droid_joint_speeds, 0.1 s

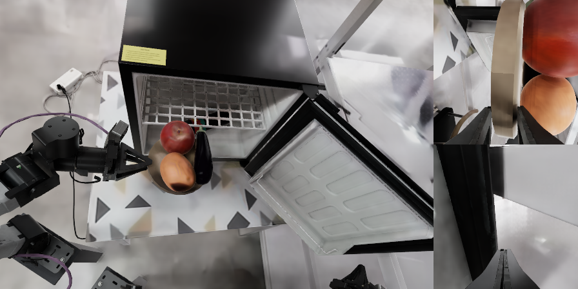R joints -67 145 110 31 -59 -2, 378 -676 192, 99 -14 -4, -14 -99 -3, 0. L joints -10 55 40 -3 45 -79, 280 -19 295, 54 -81 -22, 15 -16 97, 20. Camera 115 -163 871, 48 4 -88, 47 -85 22

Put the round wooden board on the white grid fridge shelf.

[0.00, 0.00, 0.00, 0.00, 0.00, 0.00, 1.00, -0.43, 0.06, 0.13, 0.14, -0.82, -0.21, 1.00]
